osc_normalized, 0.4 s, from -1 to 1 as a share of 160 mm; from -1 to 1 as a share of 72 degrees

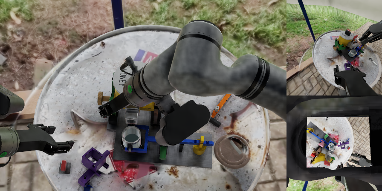R 357 113 201, 20 43 -88, -63 74 22, 21. L 324 234 119, 43 -43 -79, -59 -80 12, 55. Camera 12 29 846, 51 2 -86, 4 -100 0

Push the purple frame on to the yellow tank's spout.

[-0.124, 0.121, -0.400, 0.083, 0.006, 0.190, 0.34, -0.002, 0.001, -0.001, 0.001, 0.002, 0.000, -0.72]
